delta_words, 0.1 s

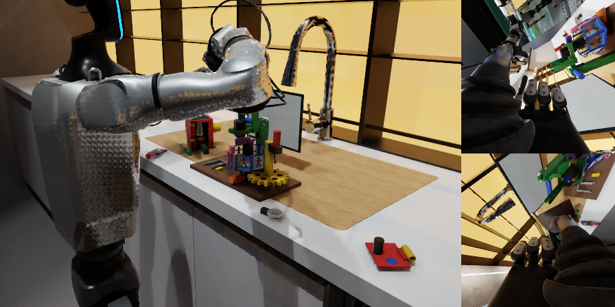R -13 125 875, 21 84 50, 41 39 -83, 15, tips -4 -81 140, -3 -111 141, 3 -82 91, 19 -84 92, 32 -91 85. L -79 150 958, 9 -9 -99, 93 -35 11, 52, tips -7 70 140, -6 136 142, 6 89 85, 19 95 84, 32 100 78. Camera 378, 0 33 94, 100 0 0

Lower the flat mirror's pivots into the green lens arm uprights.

R right 12 down 4 away 2 tipnear 7 cw 8 tipleft 6 close 15t500500500 L open 4t500500500i500500500m500500500r500500500
